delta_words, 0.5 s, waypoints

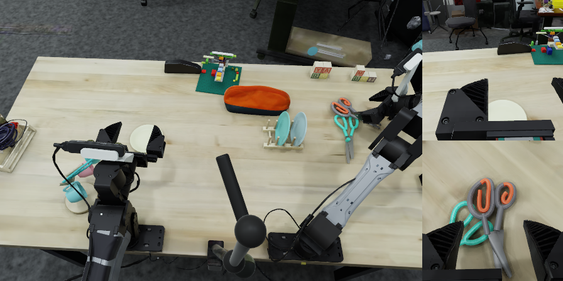R 523 793 636, -50 67 54, 73 -1 68, 84. L -213 686 472, 9 3 100, 99 4 -9, 93. Camera 869, 0 85 53, 100 0 0

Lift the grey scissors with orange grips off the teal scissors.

R right 1 down 60 near 2 tipnear 1 cw 2 close 35 L right 0
